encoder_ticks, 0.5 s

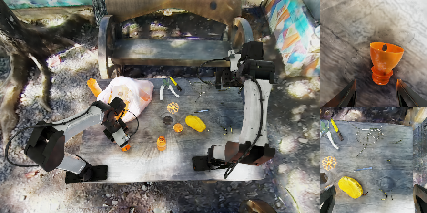R joints -13 76 97 -83 -5 -12, 274 -361 309, 48 -2 -88, -2 -100 2, 98. L joints -37 88 52 -58 17 109, 153 133 56, -22 -20 -96, -57 82 -4, 50. Camera -156 -42 937, 47 -3 -88, -9 -100 -1
1895,2913,3157,1105,1991,1916,98,1629,3045,2640,1387,2240,3292,50

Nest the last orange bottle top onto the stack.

1895,2913,3157,1105,1991,1916,98,1623,3088,2584,1462,2241,3280,49
